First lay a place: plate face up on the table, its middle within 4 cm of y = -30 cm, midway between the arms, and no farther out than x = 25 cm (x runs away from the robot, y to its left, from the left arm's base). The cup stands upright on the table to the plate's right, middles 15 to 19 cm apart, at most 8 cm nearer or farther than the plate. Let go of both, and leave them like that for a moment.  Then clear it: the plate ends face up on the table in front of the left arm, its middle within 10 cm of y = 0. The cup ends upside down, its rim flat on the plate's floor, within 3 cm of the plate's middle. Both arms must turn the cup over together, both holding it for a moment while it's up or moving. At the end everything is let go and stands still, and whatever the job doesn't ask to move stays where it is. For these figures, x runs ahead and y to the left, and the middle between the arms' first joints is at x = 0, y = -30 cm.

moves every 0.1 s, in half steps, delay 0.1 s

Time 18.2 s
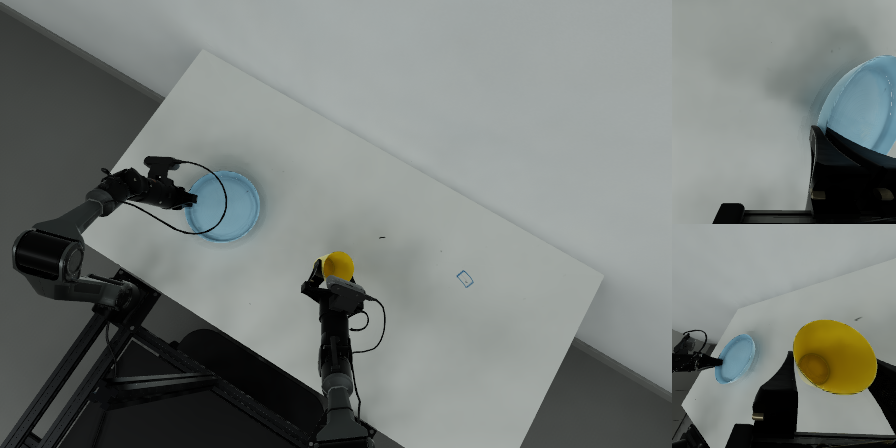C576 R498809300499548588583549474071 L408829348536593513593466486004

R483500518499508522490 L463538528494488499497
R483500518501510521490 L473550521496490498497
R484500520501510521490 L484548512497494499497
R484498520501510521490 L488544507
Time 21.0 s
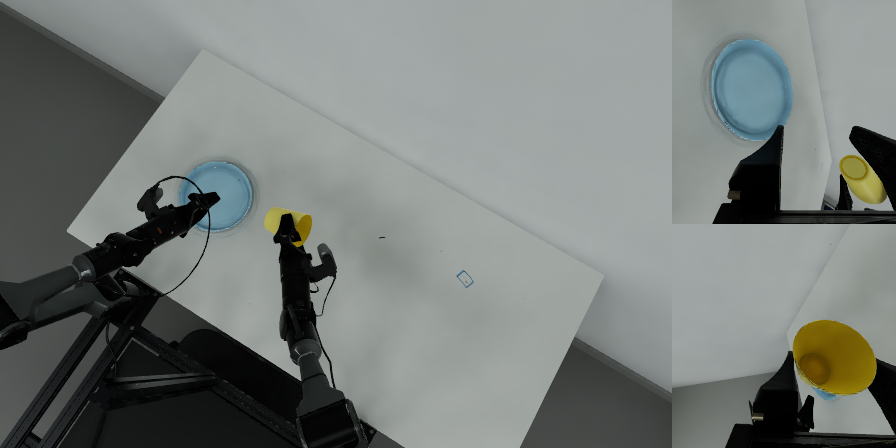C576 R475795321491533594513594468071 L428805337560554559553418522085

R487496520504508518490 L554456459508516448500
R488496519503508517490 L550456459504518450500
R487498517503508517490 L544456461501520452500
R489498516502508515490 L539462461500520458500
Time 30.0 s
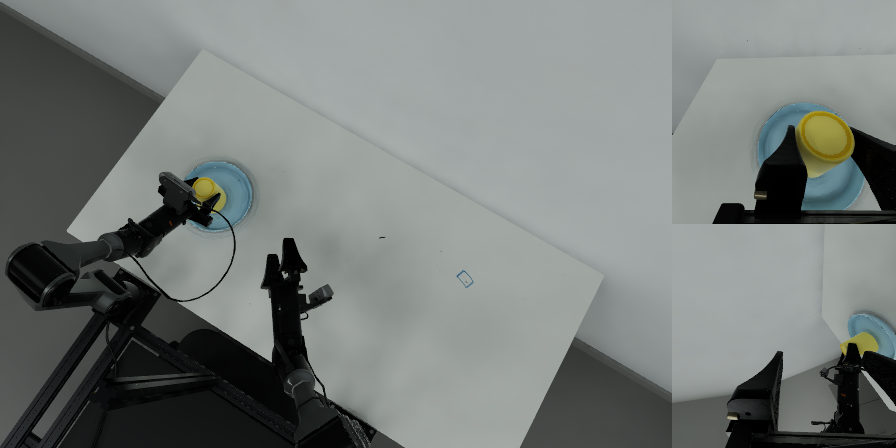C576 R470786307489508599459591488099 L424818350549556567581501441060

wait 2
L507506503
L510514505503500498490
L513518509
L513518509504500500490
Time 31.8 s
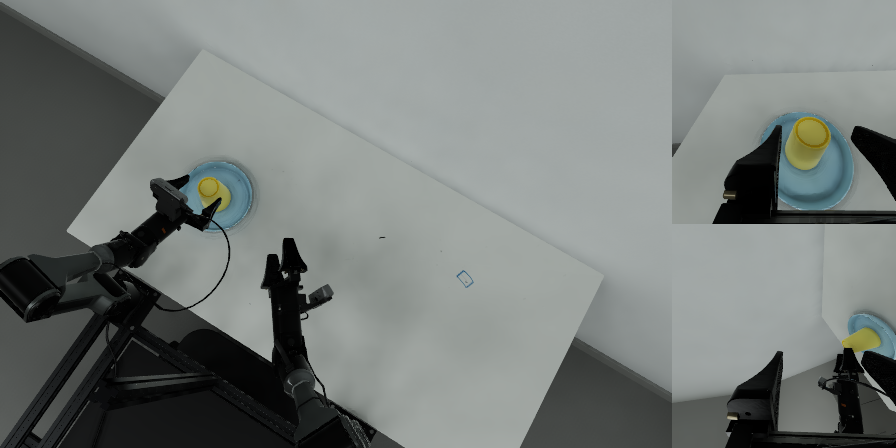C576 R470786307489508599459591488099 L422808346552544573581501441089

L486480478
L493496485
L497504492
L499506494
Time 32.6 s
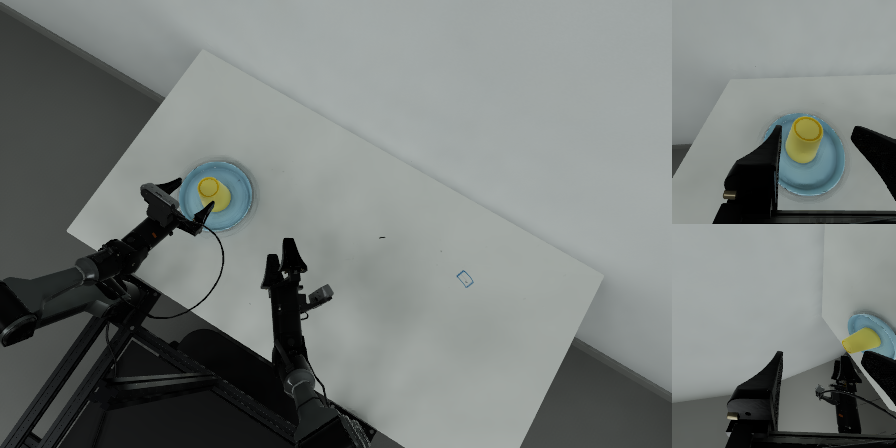C576 R470786307489508599459591488099 L421806343552543573581501441089

hold
hold
hold
hold
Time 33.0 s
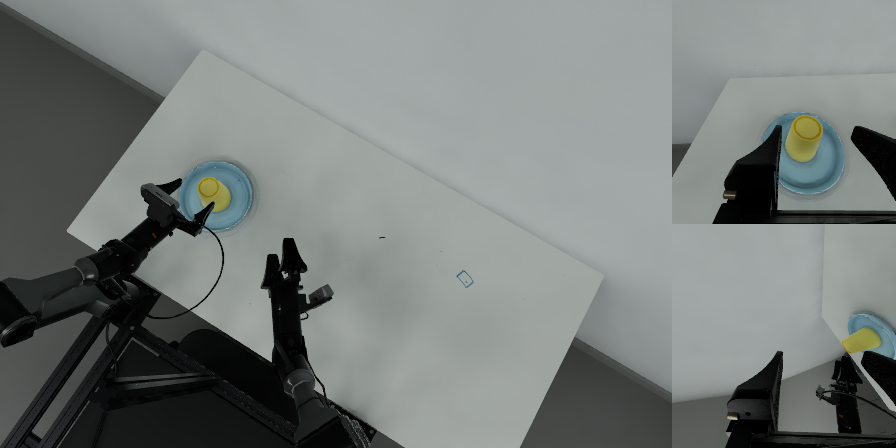C576 R470786307489508599459591488099 L421806343552544573581501441089

hold
hold
hold
hold
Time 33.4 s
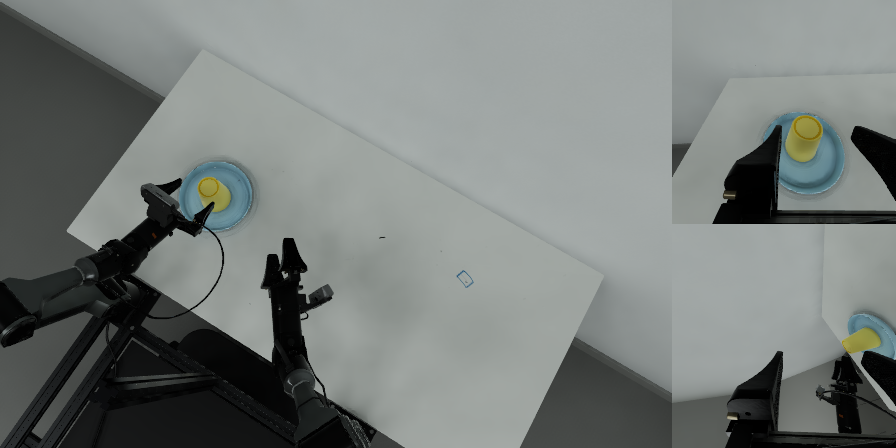C576 R470786307489508599459591488099 L421806343552544573581501441089

hold
hold
hold
hold
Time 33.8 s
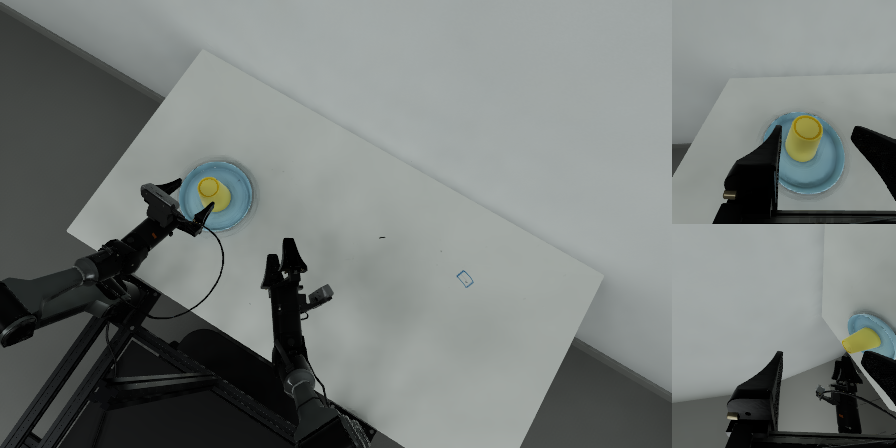C576 R470786307489508599459591488099 L421806343552544573581501441089

done
